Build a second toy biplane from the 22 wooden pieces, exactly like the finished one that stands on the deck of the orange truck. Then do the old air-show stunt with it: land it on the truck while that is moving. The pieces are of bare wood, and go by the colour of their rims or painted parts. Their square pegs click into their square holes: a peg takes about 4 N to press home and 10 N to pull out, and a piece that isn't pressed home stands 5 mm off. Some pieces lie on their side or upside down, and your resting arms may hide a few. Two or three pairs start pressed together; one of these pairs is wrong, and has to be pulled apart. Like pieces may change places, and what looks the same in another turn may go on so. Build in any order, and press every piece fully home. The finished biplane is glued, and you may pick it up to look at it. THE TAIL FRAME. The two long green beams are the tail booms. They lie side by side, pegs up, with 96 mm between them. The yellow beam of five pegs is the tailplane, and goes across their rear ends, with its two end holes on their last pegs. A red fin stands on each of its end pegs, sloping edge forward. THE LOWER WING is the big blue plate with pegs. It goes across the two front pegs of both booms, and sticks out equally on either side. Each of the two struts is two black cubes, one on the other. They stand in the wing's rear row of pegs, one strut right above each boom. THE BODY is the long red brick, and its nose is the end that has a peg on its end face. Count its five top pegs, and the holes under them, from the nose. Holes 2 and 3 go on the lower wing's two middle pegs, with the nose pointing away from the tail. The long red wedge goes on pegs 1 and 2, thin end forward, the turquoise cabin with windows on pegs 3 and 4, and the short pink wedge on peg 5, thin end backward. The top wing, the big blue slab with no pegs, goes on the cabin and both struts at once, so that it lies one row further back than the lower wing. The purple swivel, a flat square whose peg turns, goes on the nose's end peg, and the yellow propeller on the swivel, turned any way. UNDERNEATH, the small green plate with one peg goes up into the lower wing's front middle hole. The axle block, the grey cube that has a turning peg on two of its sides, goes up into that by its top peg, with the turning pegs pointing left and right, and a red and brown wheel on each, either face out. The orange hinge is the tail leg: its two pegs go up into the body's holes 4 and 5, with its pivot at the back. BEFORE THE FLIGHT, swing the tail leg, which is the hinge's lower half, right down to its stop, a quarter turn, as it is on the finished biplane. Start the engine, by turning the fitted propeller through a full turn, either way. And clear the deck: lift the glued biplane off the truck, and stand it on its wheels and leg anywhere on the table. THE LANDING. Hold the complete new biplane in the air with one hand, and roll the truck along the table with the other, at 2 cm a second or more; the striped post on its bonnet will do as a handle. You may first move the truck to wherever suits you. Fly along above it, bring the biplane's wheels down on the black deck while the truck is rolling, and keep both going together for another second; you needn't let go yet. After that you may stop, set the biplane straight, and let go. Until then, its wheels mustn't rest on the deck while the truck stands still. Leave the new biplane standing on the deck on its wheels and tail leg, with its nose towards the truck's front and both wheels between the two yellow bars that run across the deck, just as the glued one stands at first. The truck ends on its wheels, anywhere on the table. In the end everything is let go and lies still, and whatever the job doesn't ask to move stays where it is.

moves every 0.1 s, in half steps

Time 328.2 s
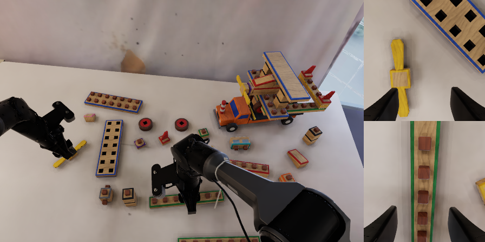C553 R501666315500600499490501599048 L411658348515597519574502433052

L462516519499494496500
L460516520499494496500
L466514517499494496500
L476508515
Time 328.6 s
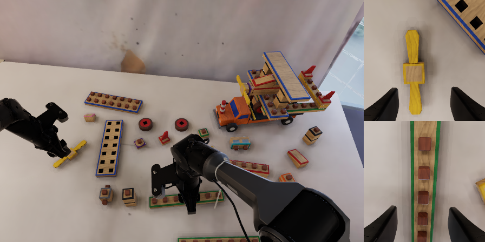C553 R501666315500600499490501599048 L404662350515597518577500436052

L486508514
L492508513502498498500
L495510511
L495510511
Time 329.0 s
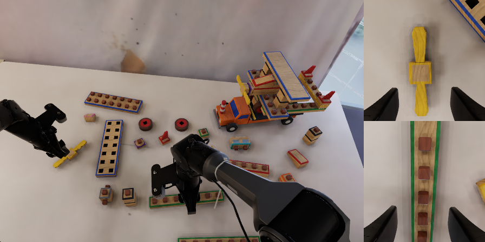C553 R501667315500600499490501599048 L402664351515597519577500436052

L495510511502498498500
L497512508
L499510506
L501504504
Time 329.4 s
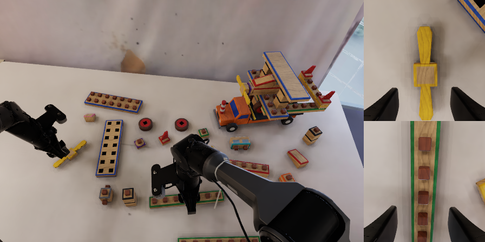C553 R501667315500600499490501599048 L401666352515597519578501437053

hold
hold
L504500501
L504498501
hold
